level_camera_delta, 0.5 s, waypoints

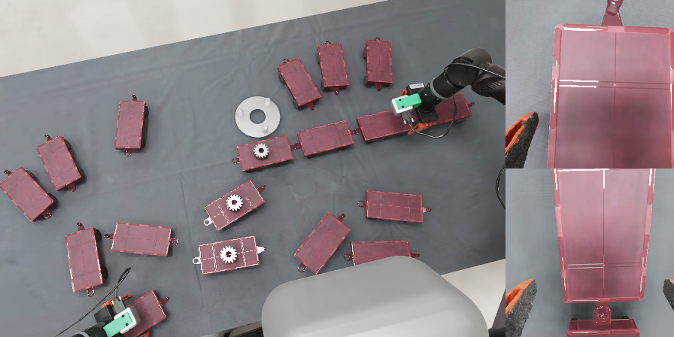R 438 840 411, -16 99 -3, -22 -1 98, 91. L -296 891 -119, 42 87 26, 53 0 -85, 93. Camera 923, 0 96 29, 100 0 0

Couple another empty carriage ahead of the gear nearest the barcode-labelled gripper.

R348498465496497515498 L503504500499500500468
